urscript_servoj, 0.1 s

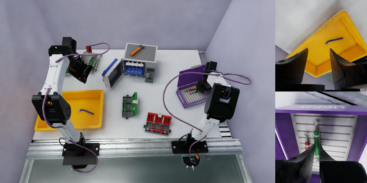R joints -19 103 68 -37 11 54, 350 -425 44, 22 -29 -93, -95 -30 -14, 10. L joints 1 101 104 -79 11 39, 349 297 206, 24 -19 -95, -64 -77 -1, 50. Camera -168 7 956, 49 -2 -87, -3 -100 1
servoj([-0.3301, 1.7915, 1.1793, -0.6422, 0.1935, 0.9427]) # right
rq_move(226) # right
servoj([0.0096, 1.7650, 1.8211, -1.3733, 0.1902, 0.6799]) # left
rq_move(102) # left

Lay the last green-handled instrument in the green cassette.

servoj([-0.3302, 1.7894, 1.1762, -0.6386, 0.1934, 0.9427]) # right
rq_move(255) # right
rq_move(100) # left
